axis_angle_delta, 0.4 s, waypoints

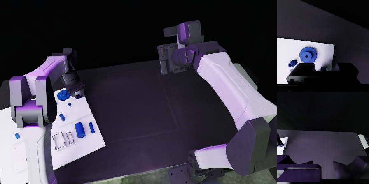R 336 -249 222, 74 1 -67, 0 -100 -1, 73. L 465 151 21, 28 11 -96, 34 -94 -1, 17. Camera -131 8 719, 61 -16 -78, -25 -97 0

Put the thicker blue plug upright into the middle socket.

right position: 0.0 0.0 0.0; rotation: 0.05 1.00 -0.05 0.1; gripper: 7.3
left position: 0.0 -0.1 0.1; rotation: -0.84 -0.48 -0.26 0.6; gripper: 0.7
